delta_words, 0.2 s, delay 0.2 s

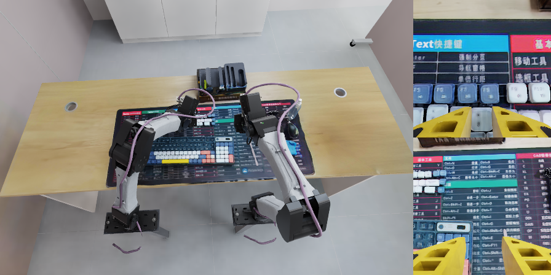R 135 732 441, -2 81 59, 100 -1 5, 30. L -110 908 564, -4 82 57, 100 0 6, 15. Camera 936, -1 89 45, 100 1 0

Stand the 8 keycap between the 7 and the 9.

R right 0 tipaway 0 open 1 L down 2 tipaway 0 close 2
